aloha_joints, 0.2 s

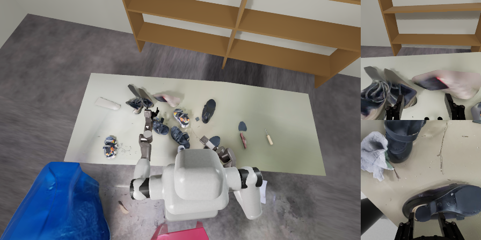R joints -36 16 -11 -125 -38 57 45, 217 -157 129, 27 22 -94, 62 -78 0, 42. L joints -3 14 12 -76 -11 3 -1, 578 235 196, 95 -14 -28, -16 -99 -4, 70. Camera -2 49 1435, 35 -2 -94, -9 -100 -2
[-0.047, 0.245, 0.208, -1.326, -0.192, 0.049, -0.009, 1.00, -0.627, 0.272, -0.185, -2.188, -0.656, 0.995, 0.782, 0.59]

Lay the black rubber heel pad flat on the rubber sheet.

[-0.047, 0.245, 0.208, -1.326, -0.192, 0.049, -0.009, 1.00, -0.630, 0.251, -0.177, -2.185, -0.676, 0.988, 0.798, 0.59]
